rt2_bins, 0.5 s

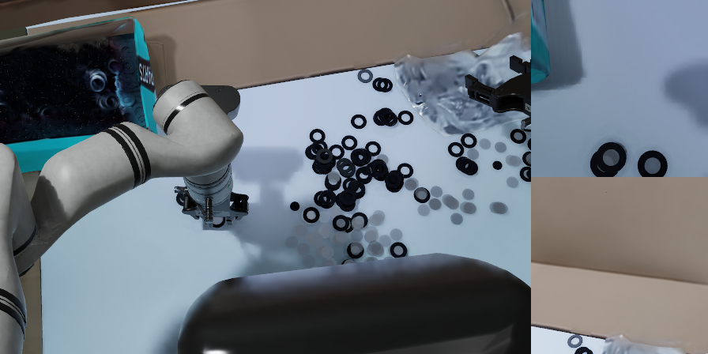R 425 -318 142, 77 24 -60, 28 -96 -2, 63. L 322 78 15, 0 0 -100, -17 -98 0, 25. Camera 45 51 928, 34 -5 -94, -15 -99 0

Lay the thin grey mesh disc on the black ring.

0 128 128 128 128 128 128 0 124 128 147 128 128 128 157
